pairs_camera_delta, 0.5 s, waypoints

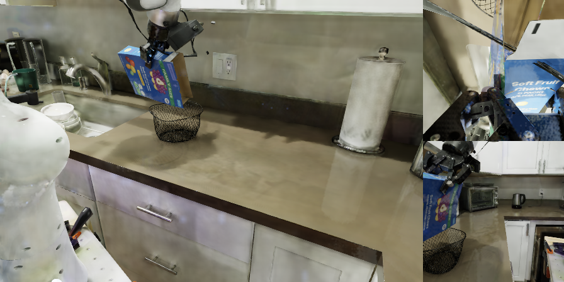R -192 -264 907, -31 50 81, -51 63 -59, 48. Camera 452, 1 -89 -45

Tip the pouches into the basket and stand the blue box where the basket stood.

position x=+13 y=+26 z=-5 rotation rx=+12.4 ry=-15.5 rz=+14.3 grip=-1
